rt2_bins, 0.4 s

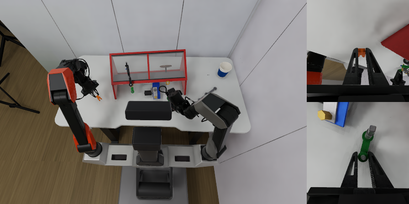R 271 -111 33, 60 32 -74, 48 -88 1, 19. L 292 336 81, -6 -21 -98, 73 -67 9, 13. Camera -194 -37 892, 48 3 -87, 4 -100 -2

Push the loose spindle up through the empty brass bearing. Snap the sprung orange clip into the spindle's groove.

0 153 134 124 128 107 140 255 127 96 143 120 116 137 255
